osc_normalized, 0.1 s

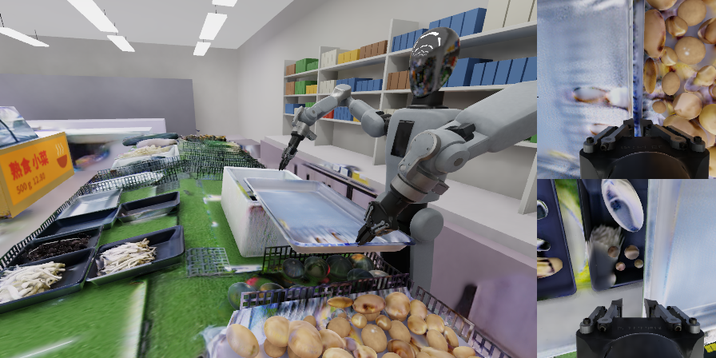R 479 -315 279, 55 24 -80, -3 96 27, 30. L 502 303 230, 30 -35 -89, 12 94 -33, 10. Camera 929 792 593, -31 -90 -29, -95 33 0

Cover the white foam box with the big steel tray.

[-0.004, 0.028, 0.003, 0.010, -0.003, -0.003, 0.38, 0.000, 0.000, 0.000, 0.000, 0.000, 0.000, 1.00]
